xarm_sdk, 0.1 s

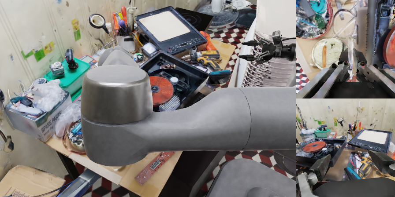R 272 -329 222, 96 20 -22, 21 -98 4, 88. L 524 151 119, 14 -16 -98, -15 -98 14, 12. Camera 133 566 833, 37 -55 -74, -83 -56 0
right.set_servo_cartesian([272.4, -328.5, 222.0, 170.2, -77.3, 21.7])
right.set_gripper_position(850)
left.set_servo_cartesian([523.6, 151.2, 119.0, 172.1, -8.9, -7.2])
left.set_gripper_position(118)

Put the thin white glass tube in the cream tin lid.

right.set_servo_cartesian([272.4, -328.7, 222.1, 170.4, -77.2, 21.7])
left.set_servo_cartesian([509.6, 171.9, 92.9, 172.3, -8.9, -7.2])
left.set_gripper_position(0)
